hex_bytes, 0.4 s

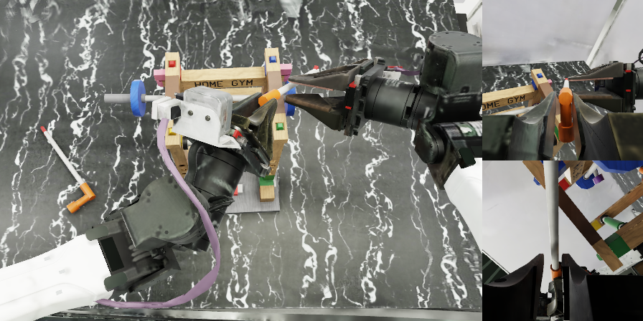R 87 503 286, -85 32 42, -5 75 -66, 19. L 35 468 245, 41 -11 91, 85 -31 -42, 14. Camera 803, 2 94 34, 100 -2 0

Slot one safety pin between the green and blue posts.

84E80F66C82B8A47DFCBA80080080080080080CFFF
